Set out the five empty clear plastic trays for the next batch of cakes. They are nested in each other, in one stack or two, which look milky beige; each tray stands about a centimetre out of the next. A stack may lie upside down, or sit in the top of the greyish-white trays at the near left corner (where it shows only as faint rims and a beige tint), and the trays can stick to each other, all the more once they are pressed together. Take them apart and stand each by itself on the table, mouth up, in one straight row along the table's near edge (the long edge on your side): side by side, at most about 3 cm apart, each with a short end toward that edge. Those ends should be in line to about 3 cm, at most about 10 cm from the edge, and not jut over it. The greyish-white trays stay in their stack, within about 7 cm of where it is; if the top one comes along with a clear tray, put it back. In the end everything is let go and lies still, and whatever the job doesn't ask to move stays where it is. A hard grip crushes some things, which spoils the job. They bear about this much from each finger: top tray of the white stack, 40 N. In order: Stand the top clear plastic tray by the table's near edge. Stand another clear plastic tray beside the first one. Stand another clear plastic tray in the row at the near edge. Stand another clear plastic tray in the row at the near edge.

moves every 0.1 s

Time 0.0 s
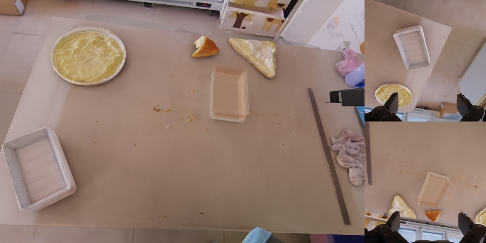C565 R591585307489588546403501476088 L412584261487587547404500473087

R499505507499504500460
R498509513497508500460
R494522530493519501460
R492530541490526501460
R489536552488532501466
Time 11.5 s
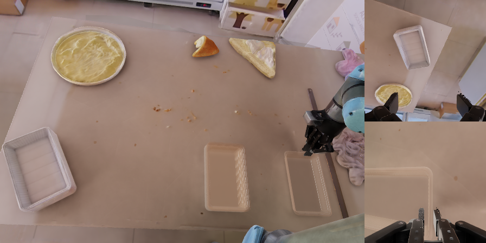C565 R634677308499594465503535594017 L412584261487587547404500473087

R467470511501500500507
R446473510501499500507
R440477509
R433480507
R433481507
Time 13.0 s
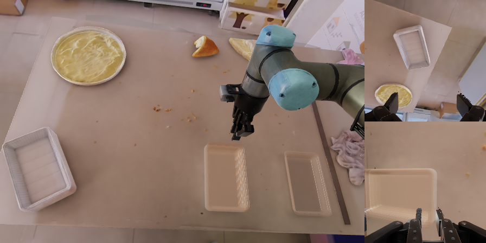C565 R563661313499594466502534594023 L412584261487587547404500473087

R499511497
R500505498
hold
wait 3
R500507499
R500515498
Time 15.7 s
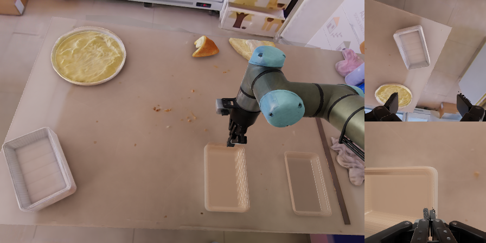C565 R563671310499594466503534594003 L412584261487587547404500473087

R500482501
R500479501
R500481501
R500485501
R500492501
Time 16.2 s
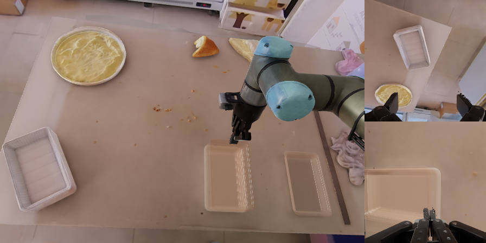C565 R563664310499594466503534594003 L412584261487587547404500473087

R500496501
hold
hold
R510499500
R520498499
R542497497
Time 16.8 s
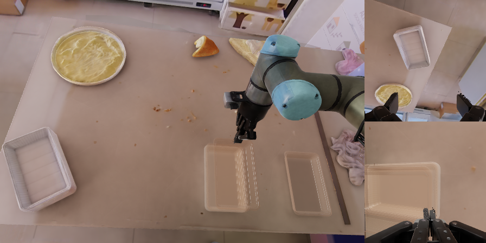C565 R567663310499594466503534594003 L412584261487587547404500473087

R554497496
R564500495
R562503495
R552511495
R542516497
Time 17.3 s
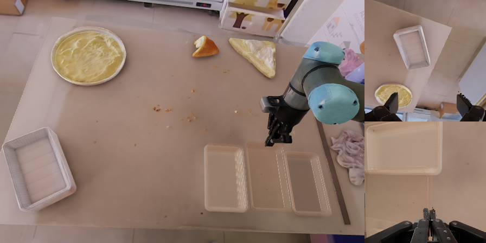C565 R593664308499594466503534594003 L412584261487587547404500473087

R524526498
R515531498
R504535498
R502535499
R500527499
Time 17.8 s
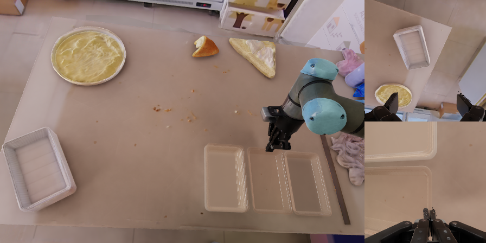C565 R598678308499594466503534594003 L412584261487587547404500473087

R500519499
R500508499499500500514
R500505499499500500513
R500502499500500500513
hold
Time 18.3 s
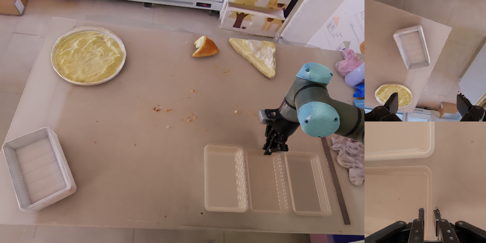C565 R598681308499594466503534594016 L412584261487587547404500473087

hold
hold
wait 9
R499491503
R499483506
R483474510500500500508
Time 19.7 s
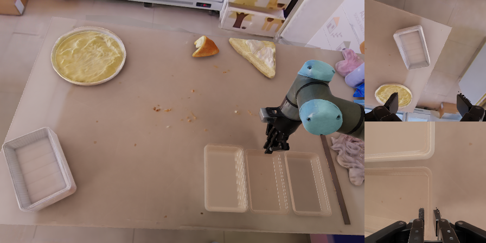C565 R598678309498594466503534594016 L412584261487587547404500473087

R467472511500500500508
R450472511500500500508
R446475510
R443478509
R443479508
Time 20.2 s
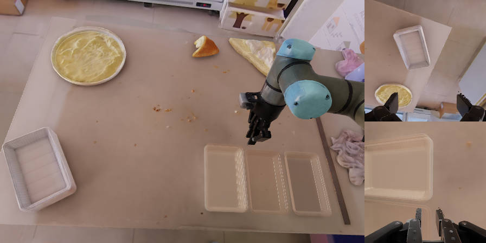C565 R576667313498594466503534594024 L412584261487587547404500473087

R451486505
R458491503
R477502500
R489508498
R500509497
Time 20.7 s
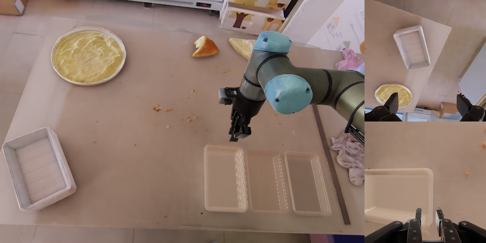C565 R563665314498594466503534594024 L412584261487587547404500473087

R500504498
hold
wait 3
R500508497
R500516494
R499522492
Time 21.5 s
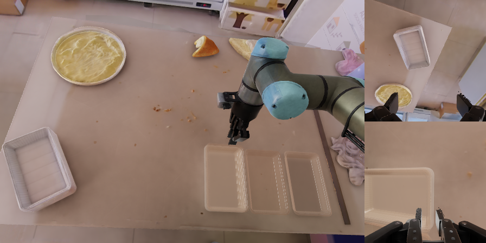C565 R563669312498594466503534594024 L412584261487587547404500473087

R499521492
R499517493
R500514494
R500507497500500500476
R500504499500500500476
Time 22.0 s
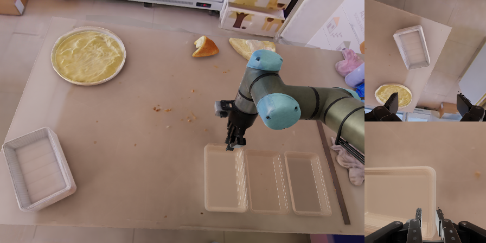C565 R563675310498594466503534594017 L412584261487587547404500473087

R500501500500500500476
R500501500500500500490
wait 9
R500494500
R500489500
R500481500
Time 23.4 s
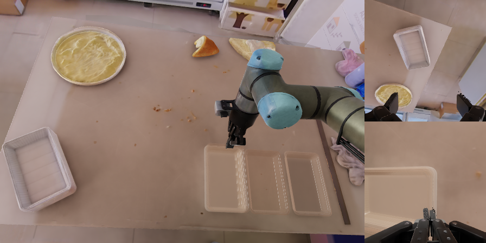C565 R563674309498594465503535594003 L412584261487587547404500473087

R500478501
R500480502
R500485502
R500492502
R500495501
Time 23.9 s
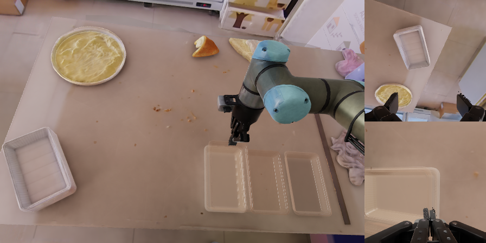C565 R563667309498594465503535594003 L412584261487587547404500473087

R500498501
R500498501
R500498501
R500498501
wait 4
R488500500
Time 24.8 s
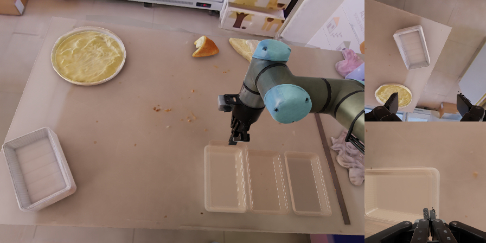C565 R562667310498594466503534594003 L412584261487587547404500473087

R476499501
R452498501
R439498501
R429500500
R430503501
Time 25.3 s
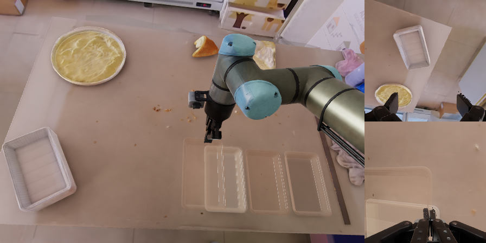C565 R539666310498594466503534594003 L412584261487587547404500473087

R430507501
R429509501
R429512500
R430513501
R433516501
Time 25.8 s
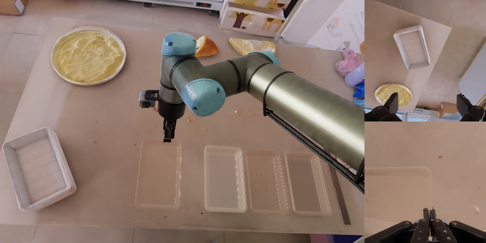C565 R507670311498594466503534594003 L412584261487587547404500473087

R435516501
R452522500
R467526500
R487525500
R494519500
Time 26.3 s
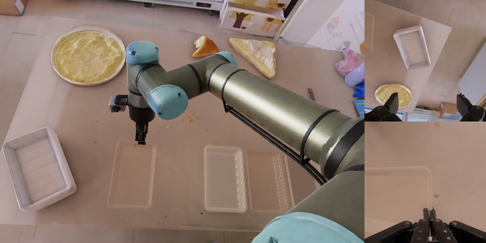C565 R490679311498594466503534594003 L412584261487587547404500473087

R500510499500499500514
R501506498499499499513
R500502499499500499513
hold
hold
